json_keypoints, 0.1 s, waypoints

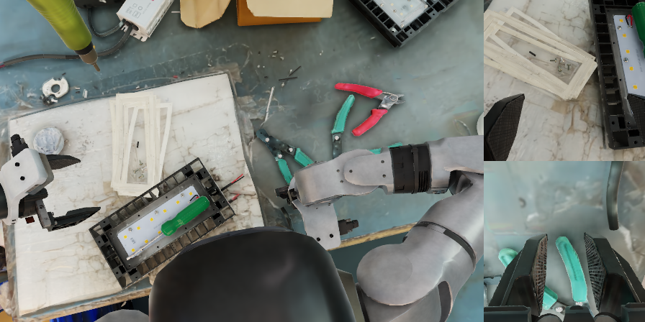R 141 -119 1, 0 0 -100, -3 100 0, 26. L 229 214 93, 12 -73 -68, -96 -27 11, 82. Camera 93 0 663, 20 -5 -98, -23 -97 0
{"right": {"points": [141.7, -118.8, 120.8, 142.2, -141.8, 0.8, 140.7, -95.9, 0.8]}, "left": {"points": [214.0, 300.9, 174.2, 180.3, 200.2, 98.7, 277.6, 227.5, 87.3]}}

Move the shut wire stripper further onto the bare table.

{"right": {"points": [151.1, -119.0, 159.0, 151.3, -142.5, 39.1, 149.6, -96.1, 39.0]}, "left": {"points": [214.1, 301.1, 173.7, 179.6, 200.2, 98.6, 277.5, 227.0, 87.0]}}
